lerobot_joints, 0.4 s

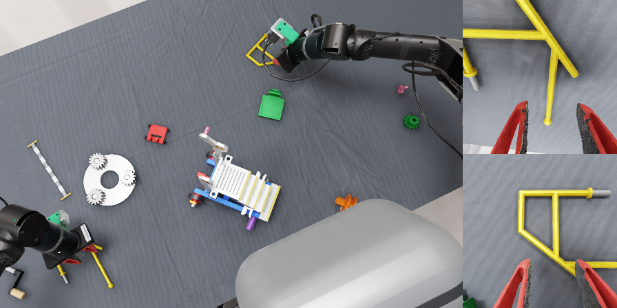R joints 22 138 -92 -35 -49 35, 590 -267 63, 50 19 -84, 39 -92 2, 36. L joints -21 120 -77 3 85 -52, 335 400 59, -29 -2 -96, 13 -99 -2, 35. Camera 217 68 923, 21 -10 -97, -44 -90 0
{"right_j1.pos": 22.2, "right_j2.pos": 138.3, "right_j3.pos": -91.8, "right_j4.pos": -34.5, "right_j5.pos": -49.0, "right_j6.pos": 34.8, "right_grip.pos": 40, "left_j1.pos": -21.3, "left_j2.pos": 119.5, "left_j3.pos": -76.7, "left_j4.pos": 2.7, "left_j5.pos": 85.3, "left_j6.pos": -51.7, "left_grip.pos": 39}

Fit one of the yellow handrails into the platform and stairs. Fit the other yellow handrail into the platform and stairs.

{"right_j1.pos": 22.0, "right_j2.pos": 139.3, "right_j3.pos": -93.9, "right_j4.pos": -33.7, "right_j5.pos": -48.4, "right_j6.pos": 33.7, "right_grip.pos": 41, "left_j1.pos": -21.2, "left_j2.pos": 119.5, "left_j3.pos": -76.7, "left_j4.pos": 2.7, "left_j5.pos": 85.3, "left_j6.pos": -51.6, "left_grip.pos": 37}
